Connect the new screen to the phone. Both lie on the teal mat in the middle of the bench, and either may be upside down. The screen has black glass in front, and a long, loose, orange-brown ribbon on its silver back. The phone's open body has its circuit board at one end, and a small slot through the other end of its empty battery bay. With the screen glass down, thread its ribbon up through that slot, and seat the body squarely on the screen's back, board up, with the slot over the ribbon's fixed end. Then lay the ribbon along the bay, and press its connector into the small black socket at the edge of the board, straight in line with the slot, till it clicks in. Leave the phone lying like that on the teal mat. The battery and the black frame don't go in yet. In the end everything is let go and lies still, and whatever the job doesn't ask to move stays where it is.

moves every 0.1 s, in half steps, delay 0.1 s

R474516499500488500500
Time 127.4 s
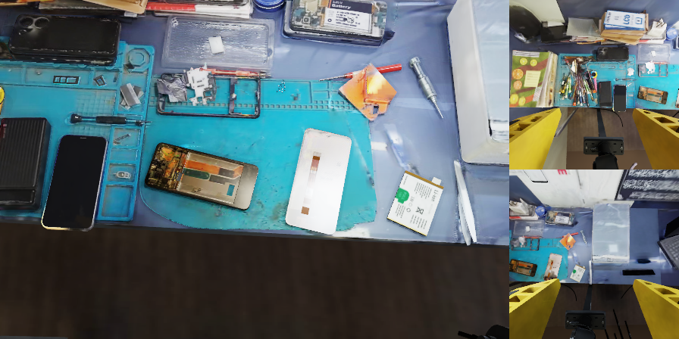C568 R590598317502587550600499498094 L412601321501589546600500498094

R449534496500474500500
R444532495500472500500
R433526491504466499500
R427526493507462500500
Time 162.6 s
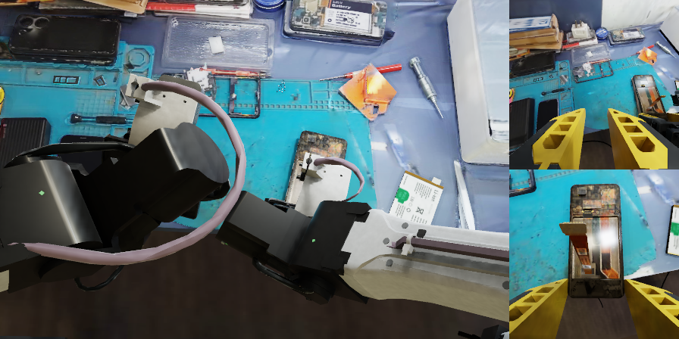C568 R525671297513587548597499476069 L484636311517569571597501475028

hold
hold
hold
hold
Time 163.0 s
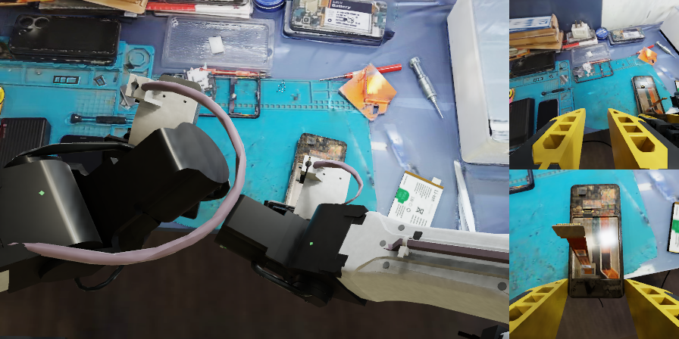C568 R525672297513587548597499475069 L484636311517569571597501475028

hold
hold
hold
hold
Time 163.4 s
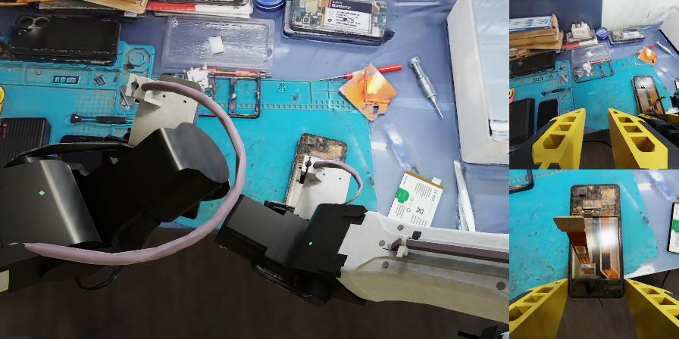C568 R525672297514587548597498475069 L484636311517569571597501475028

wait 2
R500502500
R501504502
R501506502
R503508500
R503506500
R503506500
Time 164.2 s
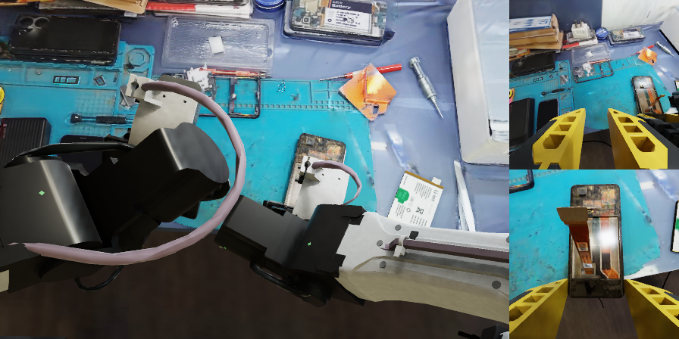C568 R525673297513587548597499475069 L484636311517569571597501475028

R503506500
R503506500
R504506499
R506504501
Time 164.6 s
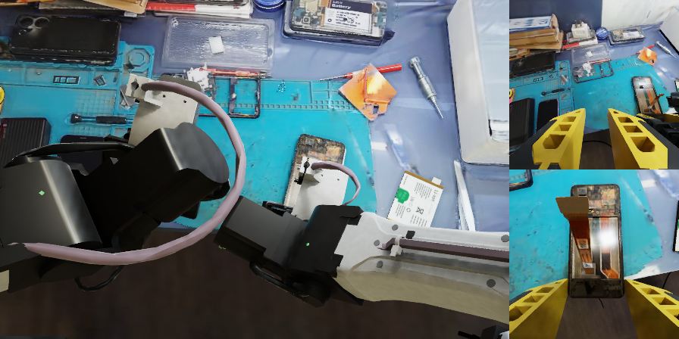C568 R525673297513587548597499475069 L484636311517569571597501475028

R504502499
R503502500
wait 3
R504500502
R502502503
R502500503
hold
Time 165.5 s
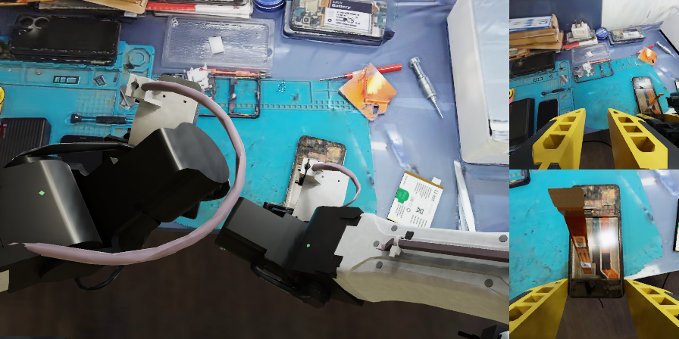C568 R525674297513587548597499475069 L484636311517569571597501475028

hold
hold
R500500503
hold
hold
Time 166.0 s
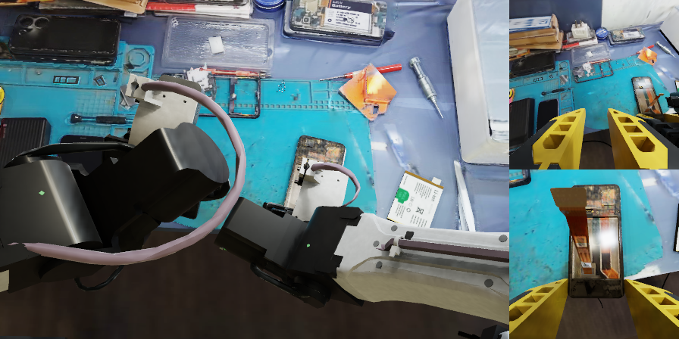C568 R525674297513587548597498476069 L484636311517569571597501475028

hold
hold
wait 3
R498500501500498500518
R498500501500498500518
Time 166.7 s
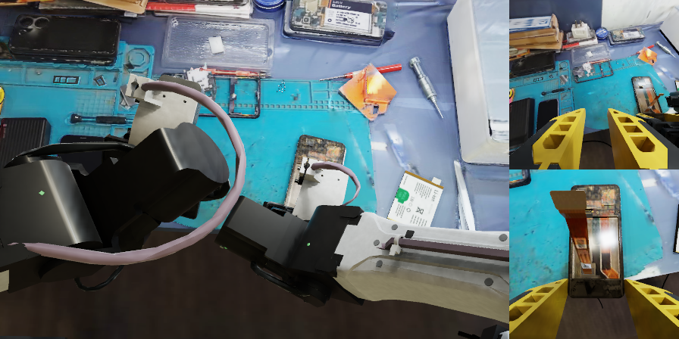C568 R525674297513587548597499476074 L484636311517569571597501475028

R500500500500498500512
hold
hold
hold
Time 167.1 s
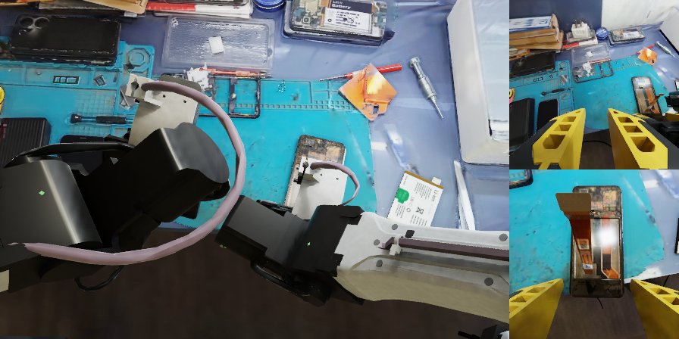C568 R525674297513587548597498477085 L484636311517569571597501475028

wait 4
R499494496
R498488494
R490466483
R480444473
R468444484504502509500
R459454499509502516500
R472470503507504512500
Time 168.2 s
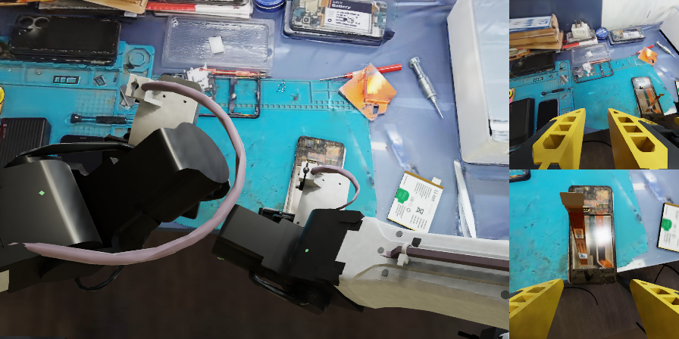C568 R525670294516587547597495477085 L484636311517569571597501475028

R478476501504502509500
R478476501504502509500
R477476502504500509500
R480480503504500509500
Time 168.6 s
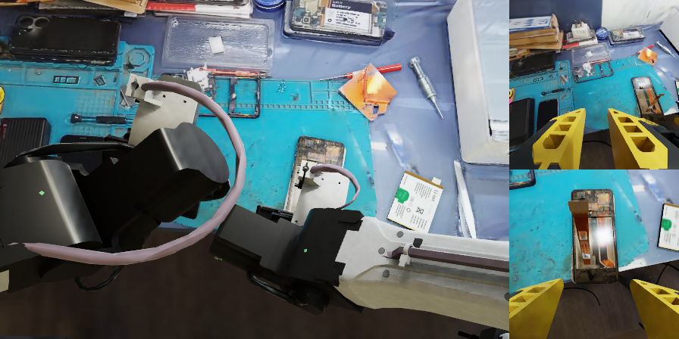C568 R524668294515587548597497476085 L484636311517569571597501475028

R488488501
R496496498
R499498498
hold
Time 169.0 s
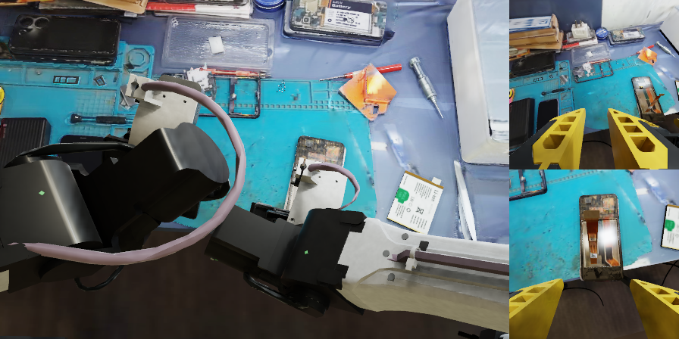C568 R523667294513586549597499476085 L484636311517569571597501475028

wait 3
R506510508
R512520516497498500500
R515522514
R526530511495496494500
R531538504493496490500
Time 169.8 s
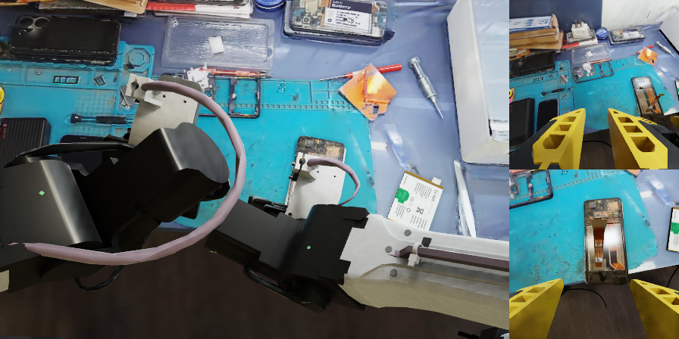C568 R521667297510586550597503477085 L484636311517569571597501475028

R532538503493496490500
R528540501491496492500
R526542498491496492500
R525540494490496490500
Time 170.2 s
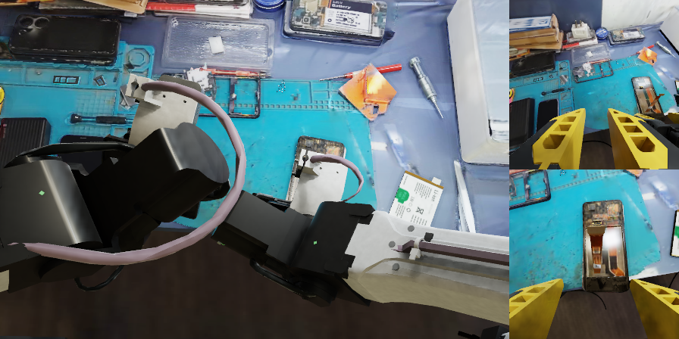C568 R523669299509585551597503477085 L484636311517569571597501475028

R524544492490498490500
R525548494490498490500
R527548492490498490500
R527542490489498488500
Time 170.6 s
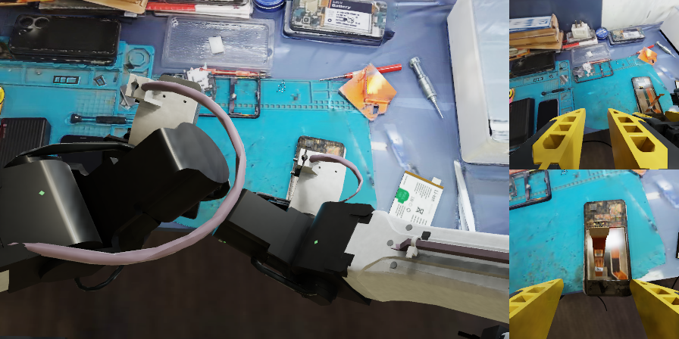C568 R523670299508585552597504478085 L484636311517569571597501475028

R524538489489498488500
R524536489490498490500
R523534490490500490500
R523534490488500491500
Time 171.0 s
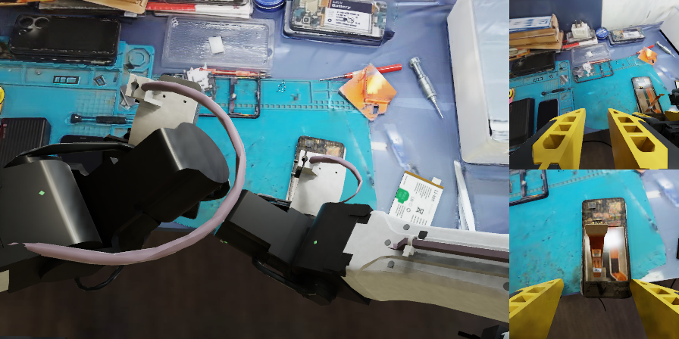C568 R523671299509585551598502478085 L484636311517569571597501475028

R520528490490500493500
R511518492494498495500
R504508495
hold
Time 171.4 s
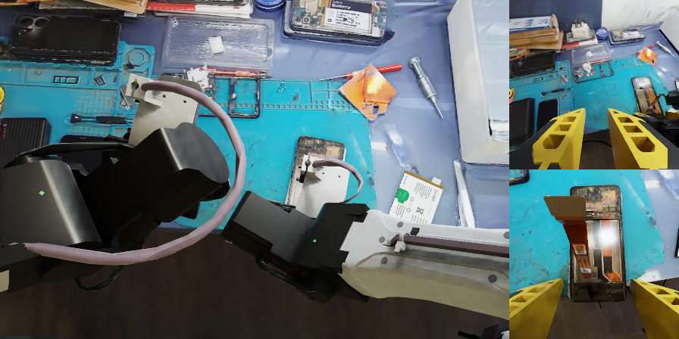C568 R526675298512587548598498479085 L484636311517569571597501475028

hold
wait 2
R500500500500500500491
R500500500500500500491
R500500500500500500482
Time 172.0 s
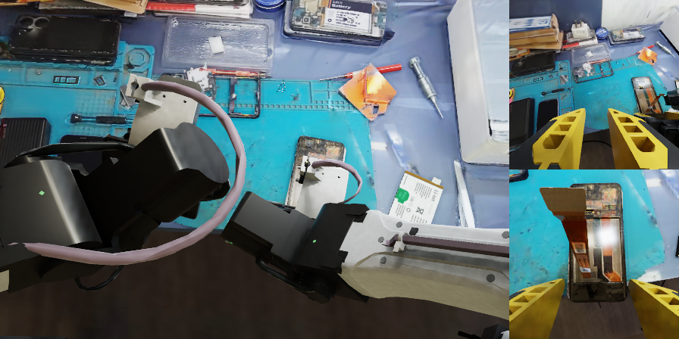C568 R526675298512587547598498479077 L484636311517569571597501475028

R500500500500500500485
R500500500500500500491
R502500499500502500493
R503500500500502500493
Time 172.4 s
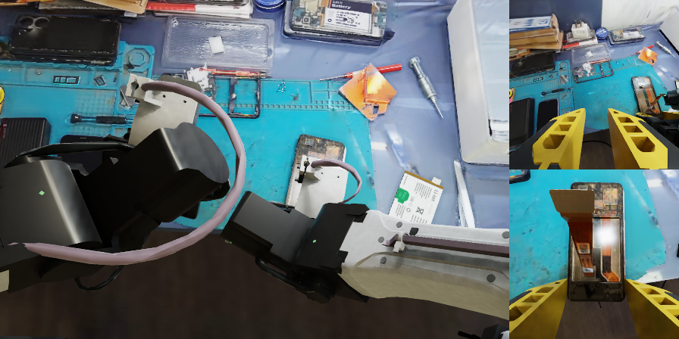C568 R525675298512587548598498479069 L484636311517569571597501475028

R502500499500502500493
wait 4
R500498500
R500496500
R500496500
R502496499
R502496499
R502496499
R502496499
R502496499
R502496499
R502496499
R502496499
R500496500
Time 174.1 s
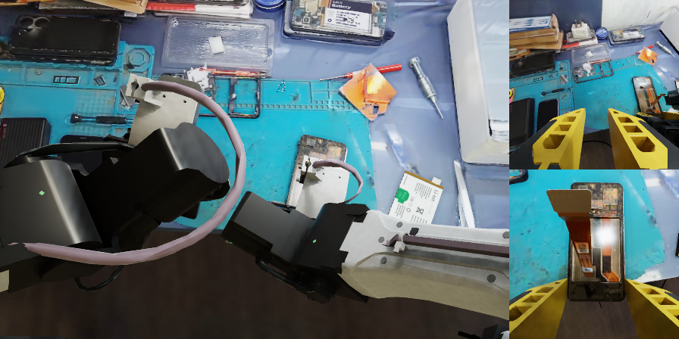C568 R526675298512587547597498478069 L484636311517569571597501475028

R500496500
R498496501
R498496501
R497496502
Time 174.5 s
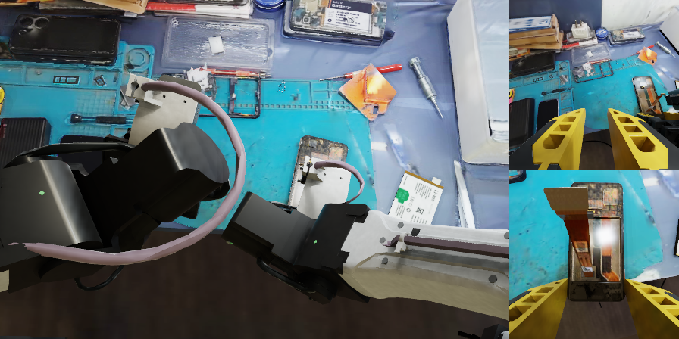C568 R526674298513587547597498478069 L484636311517569571597501475028

R497496502
R497496502
R497496502
R497498502
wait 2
R498500501500498500514
hold
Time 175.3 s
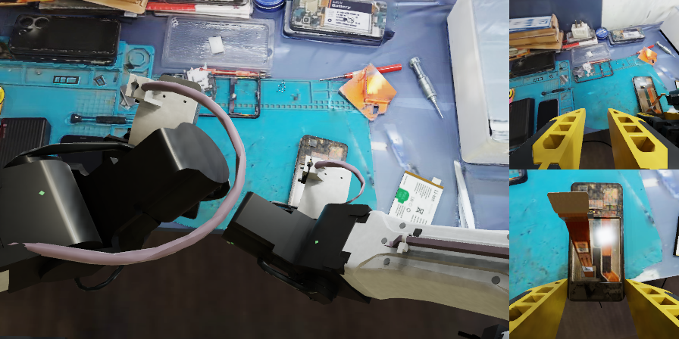C568 R526674298512587548597498478073 L484636311517569571597501475028

hold
R500500500500498500491
R500500500500500500491
R500500500500500500495
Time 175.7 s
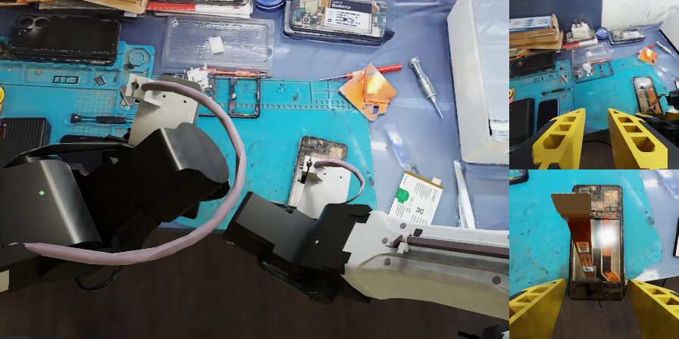C568 R526674298512587548598498478074 L484636311517569571597501475028

hold
hold
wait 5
R500500500500500500513
R500500500500500500513
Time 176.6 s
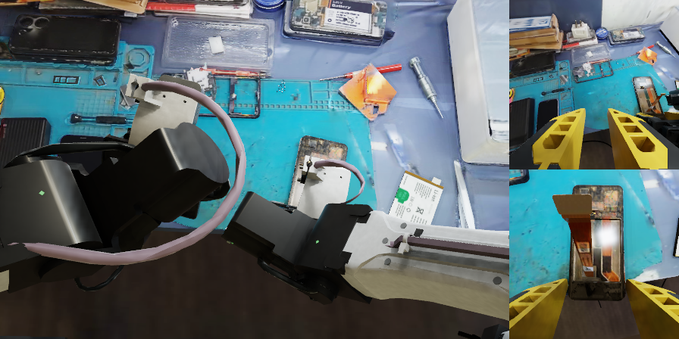C568 R526674298512587548598498478080 L484636311517569571597501475028

R500500500500500500507
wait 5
R499494496
R500490493
R488466484
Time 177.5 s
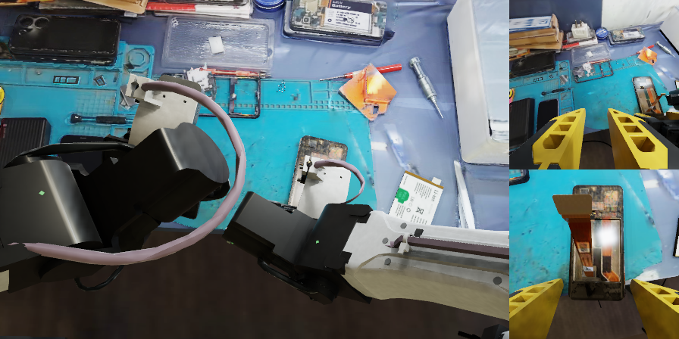C568 R527674298513587547598498479086 L484636311517569571597501475028

R476444475
R465448487504502509500
R461462502508504514500
R476480505504504509500
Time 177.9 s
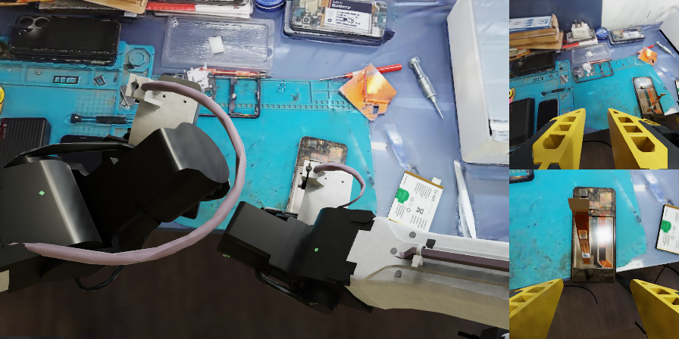C568 R526669294514588546598496479086 L484636311517569571597501475028

R482486503504502505500
R481486504505502506500
R481486504505502506500
R485488504504502505500
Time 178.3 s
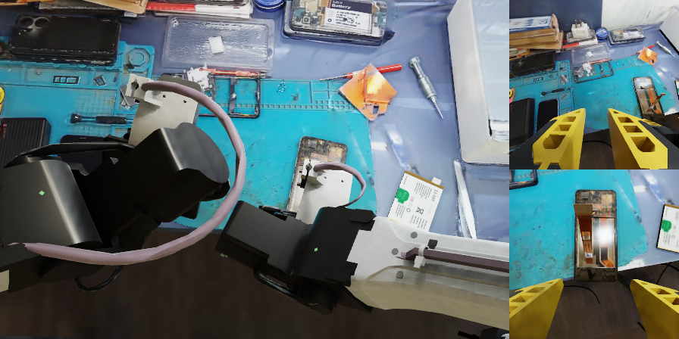C568 R525668294513588547598497478086 L484636311517569571597501475028

R492494503
R497496502
hold
hold
